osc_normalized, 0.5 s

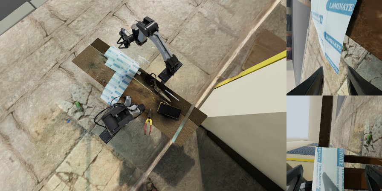R 465 -196 -10, 28 96 -3, 10 -6 -99, 92. L 105 172 33, 81 19 -56, -47 -37 -80, 38. Camera -110 132 1077, 12 -14 -98, -72 -69 1

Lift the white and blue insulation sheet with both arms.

[0.034, 0.167, 0.022, 0.022, -0.012, 0.039, -0.90, 0.104, 0.039, -0.066, 0.001, -0.005, -0.016, 0.24]
